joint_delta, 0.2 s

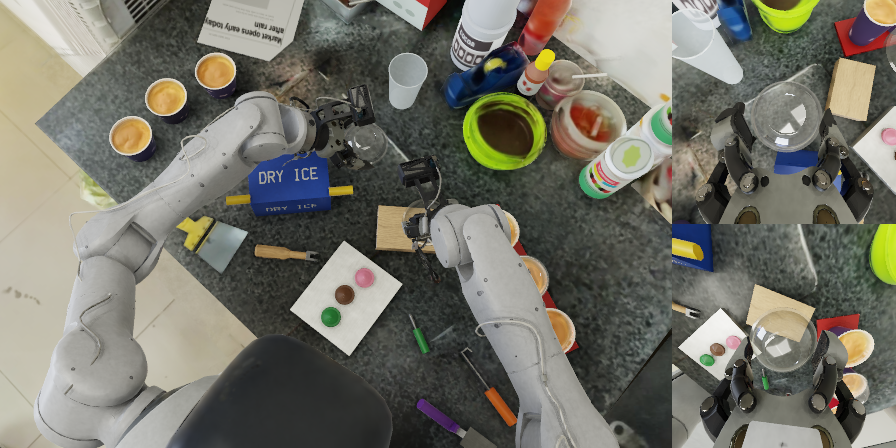R joints 3 -71 2 -76 -6 8 69, 519 6 132, 24 29 -93, 77 -64 0, 86. L joints 43 -54 -61 -82 37 -25 -53, 586 192 124, 55 -53 -65, -69 -72 0, 91. Camera 182 -13 1174, 22 15 -97, 56 -83 0

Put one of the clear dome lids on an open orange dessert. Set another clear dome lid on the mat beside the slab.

R489478494522492492484494 L511519487498491496504493
